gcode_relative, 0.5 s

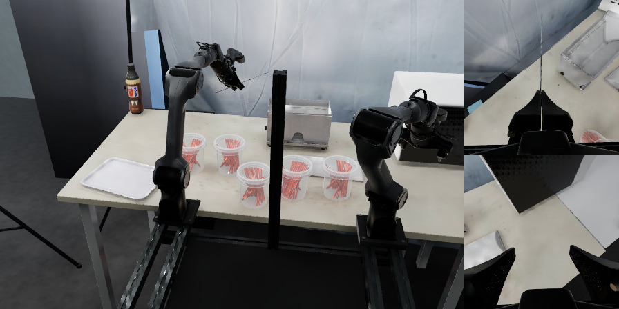R 200 -428 193, 49 -30 -81, -52 -85 0, 100. L 525 196 230, 58 -27 -77, -63 -75 -21, 1. Camera -966 -34 836, 85 14 -52, 16 -99 0

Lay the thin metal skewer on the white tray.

T2 G91 G1 X-17.9 Y53.8 Z2.7 A-0.2 B1.0 C8.3 S0.0
